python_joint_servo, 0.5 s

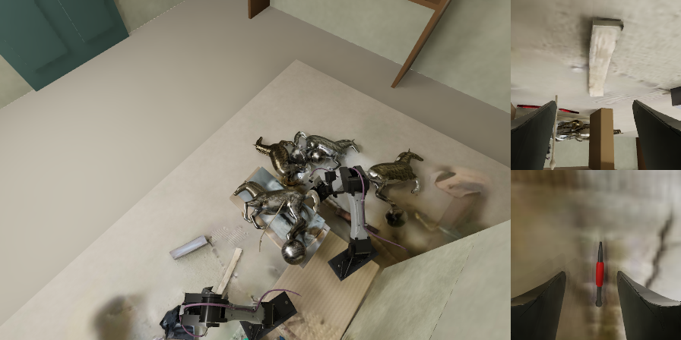R joints -26 151 68 15 -20 -36, 381 -374 -226, 47 15 -87, 26 -97 -3, 51. L joints 56 132 47 -12 18 -71, 201 381 -150, 19 -27 -94, 79 62 -2, 76. Camera 17 285 1257, 42 -25 -87, -51 -86 0
right.servo_j([-0.451, 2.628, 1.186, 0.260, -0.353, -0.632])
right.gripper.move(0.051)
left.servo_j([0.986, 2.300, 0.815, -0.215, 0.317, -1.234])
left.gripper.move(0.076)

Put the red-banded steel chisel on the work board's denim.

right.servo_j([-0.444, 2.664, 1.206, 0.293, -0.326, -0.614])
left.servo_j([1.012, 2.447, 0.877, -0.123, 0.318, -1.210])
